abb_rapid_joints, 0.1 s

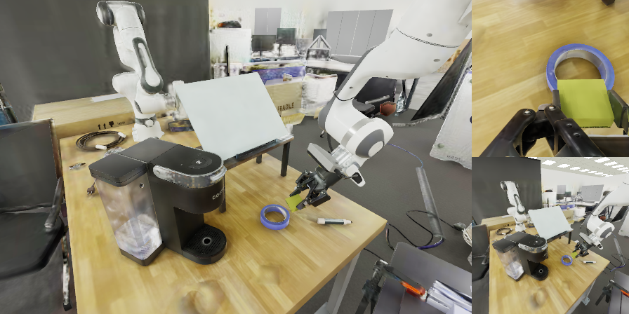R joints -38 27 5 -133 72 136 26, 466 -162 82, 43 54 -72, 80 -61 2, 52. Camera 216 411 584, 59 -64 -49, -74 -67 -1
MoveAbsJ [-38.4,26.9,4.6,-133.5,72.3,135.9,25.9], vmax, fine, tool0;
g_MoveTo 52.0;

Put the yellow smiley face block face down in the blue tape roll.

MoveAbsJ [-41.1,32.8,5.5,-129.1,75.4,130.5,23.3], vmax, fine, tool0;
g_MoveTo 12.1;
